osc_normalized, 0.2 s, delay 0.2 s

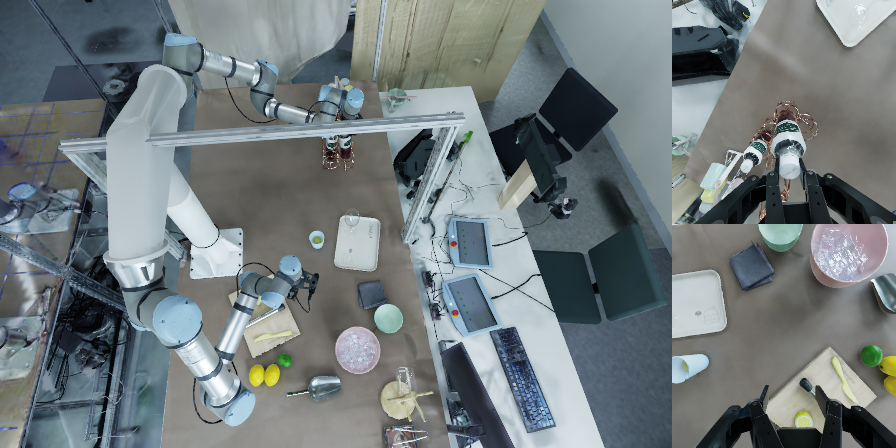R 415 -304 208, 0 0 -100, -36 -93 0, 71. L 710 483 315, -10 25 -96, -82 -57 -6, 30. Camera 528 -792 1770, 5 45 -89, 99 -10 0

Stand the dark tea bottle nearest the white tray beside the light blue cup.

[0.000, 0.000, 0.000, 0.000, 0.000, 0.000, -0.64, 0.001, -0.003, 0.068, 0.000, 0.000, 0.000, 0.73]
